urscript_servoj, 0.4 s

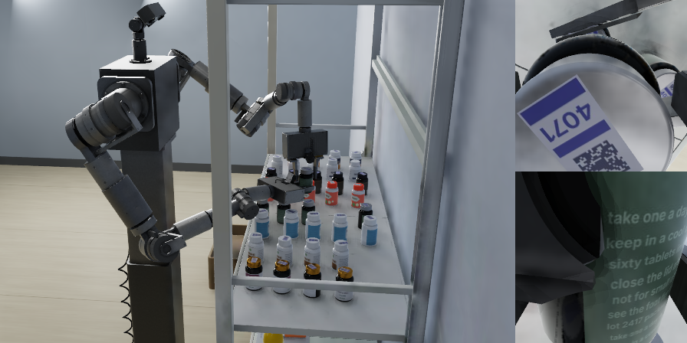R joints 121 -90 -129 -77 35 17 -15, 535 77 140, 72 68 -11, 69 -73 -1, 49. L joints -146 -101 147 -75 -43 106 -2, 535 75 177, 4 -9 -100, -90 -44 0, 65. Camera 558 -1776 867, -10 93 -34, 99 10 0
servoj([2.1077, -1.5627, -2.2586, -1.3370, 0.6110, 0.3041, -0.2613]) # right
rq_move(99) # right
servoj([-2.5435, -1.7602, 2.5707, -1.3099, -0.7561, 1.8544, -0.0353]) # left
rq_move(47) # left

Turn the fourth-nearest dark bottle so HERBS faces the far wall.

rq_move(133) # right
servoj([-2.5148, -1.7285, 2.5554, -1.3721, -0.7516, 1.8352, -0.0386]) # left
rq_move(44) # left
